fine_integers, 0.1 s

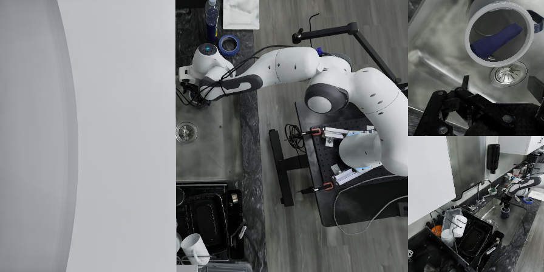R 683 -378 -12, 28 22 -94, -61 79 0, 88. Camera 667 31 1205, -1 -18 -98, -99 15 -1
68344,-37784,-1213,-8959,26479,1696,8805

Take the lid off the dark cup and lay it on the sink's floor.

68191,-37937,-1118,-8964,26483,1667,8833
